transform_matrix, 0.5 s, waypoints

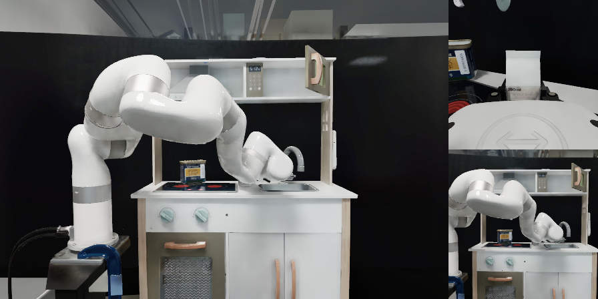R 420 298 319, -31 93 -17, 95 32 1, 36. Camera 374 -762 450, -2 100 -4, 100 2 -1
matrix: -0.063 0.948 -0.313 0.420 0.162 0.319 0.934 0.298 0.985 0.008 -0.174 0.319; gripper: 0.036

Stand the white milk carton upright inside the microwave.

matrix: -0.061 0.948 -0.313 0.421 0.162 0.319 0.934 0.297 0.985 0.006 -0.173 0.353; gripper: 0.024
